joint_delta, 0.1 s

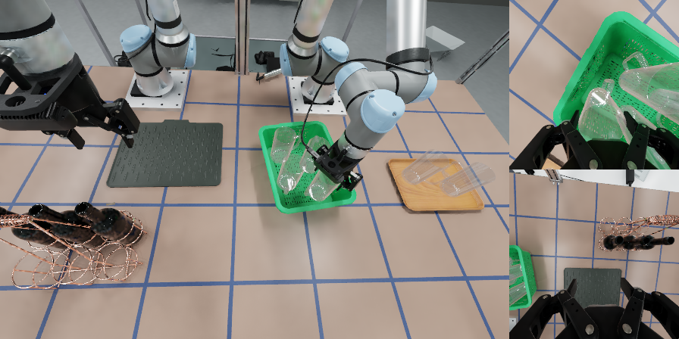R joints 90 -84 84 -95 -93 -5, 561 -246 349, 6 -3 -100, 8 -100 4, 88. L joints -84 -99 -116 -54 90 56, 506 294 113, 0 0 -100, -77 -64 0, 87. Camera 819 22 710, -50 6 -86, 2 100 6

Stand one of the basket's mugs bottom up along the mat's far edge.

L500501500499500500461
